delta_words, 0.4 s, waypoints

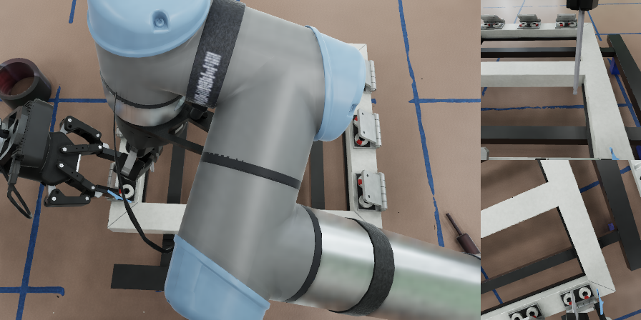R -109 502 202, -18 98 4, -41 -4 -91, 5. L -196 631 212, 74 67 -2, -4 1 -100, 55. Camera 798, 1 94 35, 100 -1 0

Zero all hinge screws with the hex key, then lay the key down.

R right 22 up 22 away 8 tipnear 3 cw 19 tipleft 1 close 5 L right 13 down 9 tipaway 0 close 40
